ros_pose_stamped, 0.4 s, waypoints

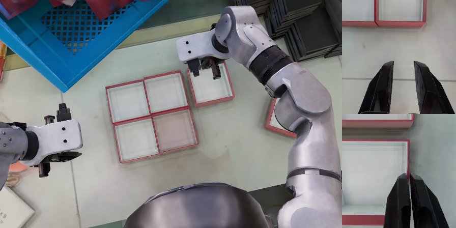R 347 -114 40, -2 26 -97, 100 1 -2, 2. L 210 180 105, -2 -45 -89, -100 0 2, 21. Camera 105 16 708, 22 -5 -98, -21 -98 0
right_pose: {position: {x: 0.3472, y: -0.1139, z: 0.0404}, orientation: {x: -0.698, y: -0.704, z: -0.086, w: 0.099}}
right_gripper: {position: 0.0024}
left_pose: {position: {x: 0.2101, y: 0.1797, z: 0.1050}, orientation: {x: 0.690, y: -0.686, z: 0.156, w: 0.171}}
left_gripper: {position: 0.0215}

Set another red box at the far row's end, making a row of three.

right_pose: {position: {x: 0.3491, y: -0.1156, z: 0.0358}, orientation: {x: -0.697, y: -0.705, z: -0.089, w: 0.098}}
right_gripper: {position: 0.0000}
left_pose: {position: {x: 0.2158, y: 0.1892, z: 0.1089}, orientation: {x: 0.695, y: -0.684, z: 0.154, w: 0.158}}
left_gripper: {position: 0.0218}
